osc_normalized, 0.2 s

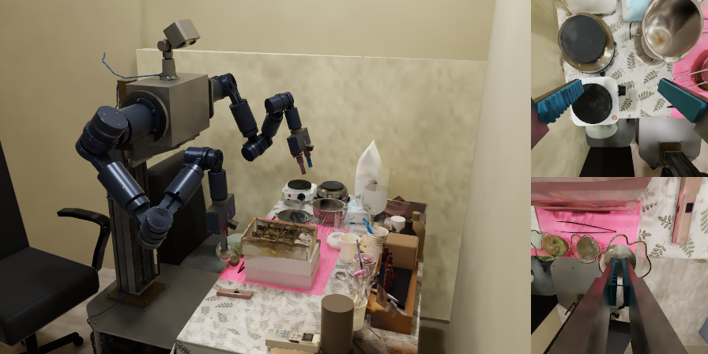R 307 -230 100, 6 1 -100, 10 -100 -1, 6. L 397 427 174, 30 0 -95, 0 -100 0, 91. Camera 959 -1611 900, -32 88 -34, 94 35 0

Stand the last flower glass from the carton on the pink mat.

[-0.006, 0.000, -0.187, 0.003, 0.002, 0.004, -0.02, 0.000, 0.000, 0.000, 0.000, 0.000, 0.000, -0.99]
